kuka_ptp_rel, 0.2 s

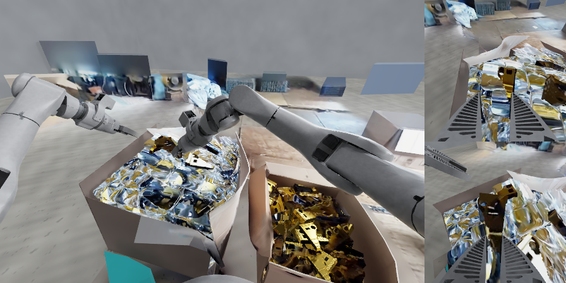R joints 18 -15 -59 -82 92 -62 -31, 641 169 663, 46 52 -72, 68 -73 -9, 28. L joints 0 47 15 -77 -8 67 -55, 736 395 706, 67 -28 -69, -39 -92 0, 60. Base. Camera 36 27 1073, 86 -1 -50, 0 -100 1

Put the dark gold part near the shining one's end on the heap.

R: PTP_REL {A1 4.12, A2 4.98, A3 -6.37, A4 8.59, A5 -2.71, A6 -0.19, A7 5.82}
R: GRIP(0.0)
L: GRIP(61.4)
